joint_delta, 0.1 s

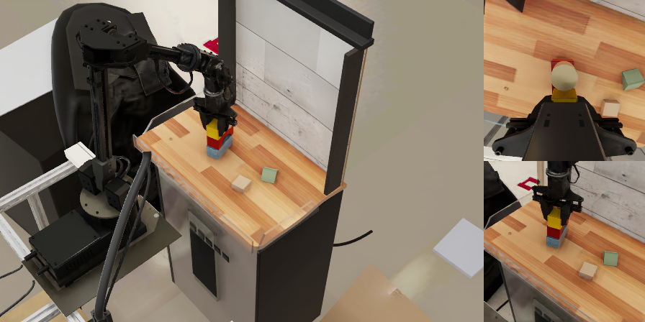R joints 10 9 31 2 51 -9, 279 35 86, 2 0 -100, 28 -96 1, 29. Camera -314 -683 980, 46 50 -73, 73 -68 0

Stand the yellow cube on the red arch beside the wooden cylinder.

R501507499503501501492
